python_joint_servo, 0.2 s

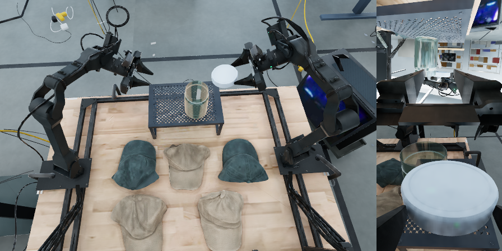R joints -70 85 84 -58 -59 -54, 255 -209 306, -4 89 -46, 100 4 -3, 77. L joints 62 113 93 -41 68 55, 315 122 228, -25 -91 -33, 97 -25 -5, 51. Camera -257 -8 940, 44 -2 -90, -6 -100 0
right.servo_j([-1.218, 1.488, 1.466, -1.018, -1.028, -0.943])
right.gripper.move(0.077)
left.servo_j([1.081, 1.973, 1.615, -0.712, 1.190, 0.959])
left.gripper.move(0.051)

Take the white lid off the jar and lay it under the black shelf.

right.servo_j([-1.308, 1.392, 1.319, -0.959, -0.963, -0.922])
right.gripper.move(0.072)
left.servo_j([1.171, 1.896, 1.454, -0.600, 1.103, 0.920])
left.gripper.move(0.050)
